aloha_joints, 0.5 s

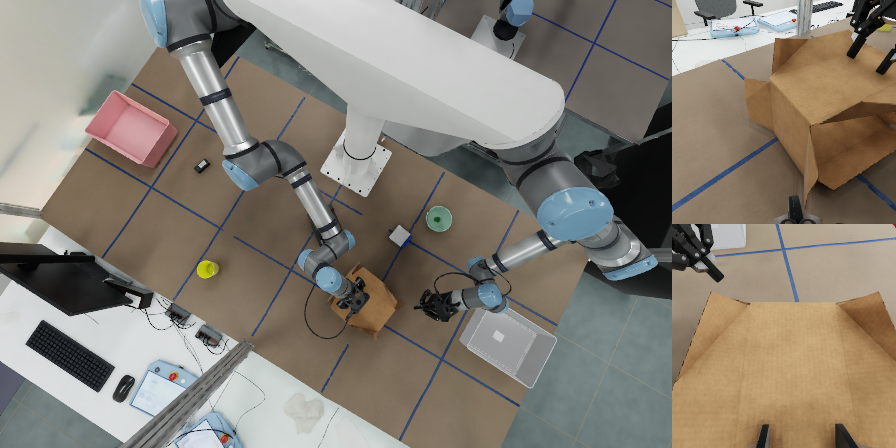R joints 31 0 21 -37 113 0, 539 309 154, 9 49 -87, 99 -17 0, 59. L joints -47 -77 -90 -184 -102 -31, 453 550 134, 55 -44 -71, -63 -77 -1, 0. Camera 445 151 1362, -10 -6 -99, -50 87 0
[-0.825, -1.336, -1.563, -3.218, -1.777, -0.550, 0.00, 0.533, -0.006, 0.358, -0.646, 1.969, 0.002, 0.68]

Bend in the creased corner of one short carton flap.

[-0.795, -1.484, -1.404, -3.230, -1.747, -0.555, 0.00, 0.533, -0.006, 0.358, -0.646, 1.969, 0.002, 0.68]
